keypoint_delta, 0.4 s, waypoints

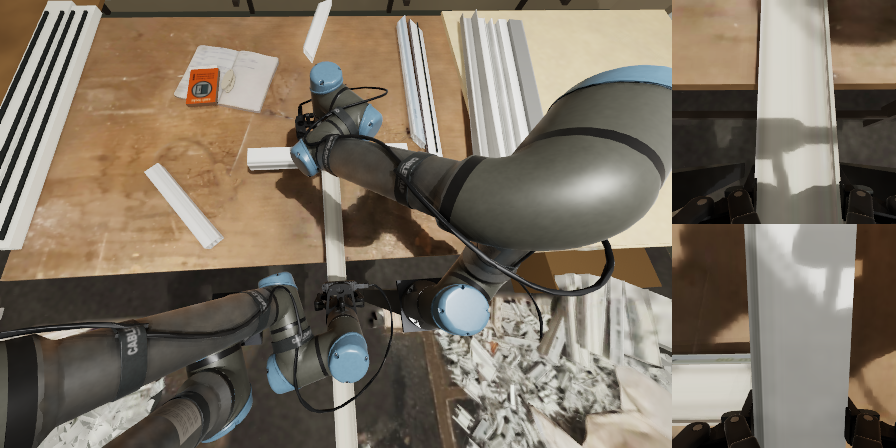R -8 685 453, -1 100 1, -7 -1 100, 64. L 28 732 -5, -2 91 41, 100 -1 7, 58. Camera 737, 3 96 28, 100 -3 0

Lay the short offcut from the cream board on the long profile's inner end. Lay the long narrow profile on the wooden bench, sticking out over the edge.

R502508499497500540502500460 L500504499460501497540501503
